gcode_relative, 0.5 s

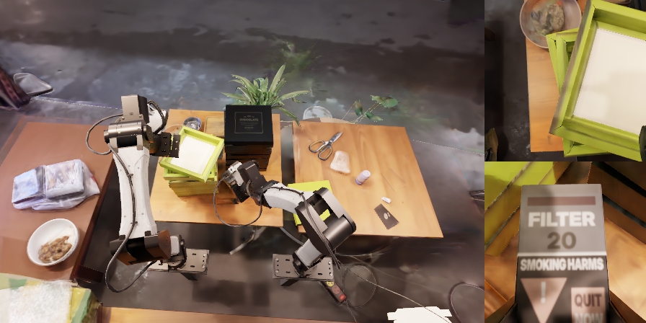R 282 28 50, 44 43 -79, 69 -72 0, 49. L 274 266 317, 47 1 -88, -1 -100 -2, 98. Camera -162 10 1000, 51 1 -86, 5 -100 3

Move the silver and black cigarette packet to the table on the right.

T1 G91 G1 X0.0 Y0.4 Z0.1 A0.0 B0.0 C0.0 S44.7
